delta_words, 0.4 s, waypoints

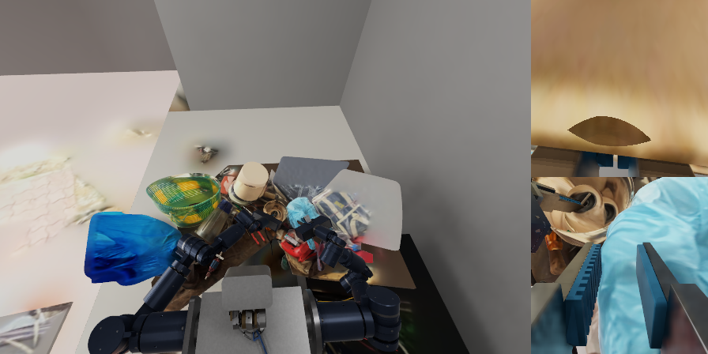R 183 1022 504, -33 70 63, 89 0 46, 19. L 43 1169 611, 33 74 59, -87 0 49, 2. Camera 1249, 0 79 62, 100 0 0

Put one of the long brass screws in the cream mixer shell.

R left 2 down 2 near 1 tipaway 0 close 1 L right 1 up 2 away 1 tipaway 0 open 12
